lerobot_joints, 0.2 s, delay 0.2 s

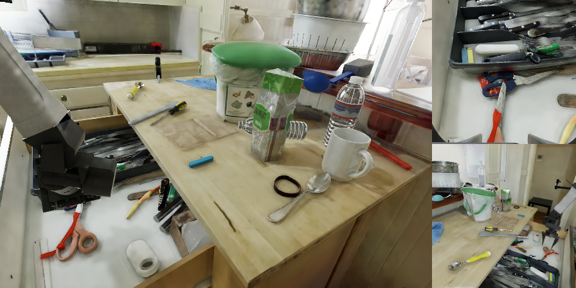R joints -36 131 64 -38 -45 -111, 299 -102 -112, 27 68 -68, 93 -36 1, 60. Camera 179 -634 319, 67 57 -48, 68 -73 6
{"j1.pos": -35.8, "j2.pos": 130.9, "j3.pos": 64.1, "j4.pos": -38.1, "j5.pos": -45.2, "j6.pos": -110.9, "grip.pos": 82}

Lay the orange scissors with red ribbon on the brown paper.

{"j1.pos": -36.3, "j2.pos": 134.0, "j3.pos": 64.1, "j4.pos": -37.3, "j5.pos": -43.8, "j6.pos": -112.5, "grip.pos": 81}
